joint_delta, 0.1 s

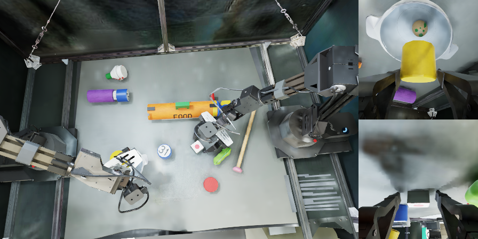R joints -17 10 53 102 32 -140, -14 -102 13, -38 60 -71, -86 -52 2, 57. L joints -24 7 21 14 82 30, -56 189 109, 36 21 -91, -52 86 -1, 52. Camera -181 -17 835, 32 -1 -95, -9 -100 -1

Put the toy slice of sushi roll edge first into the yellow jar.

R504499496501498493499 L500500500500500500484
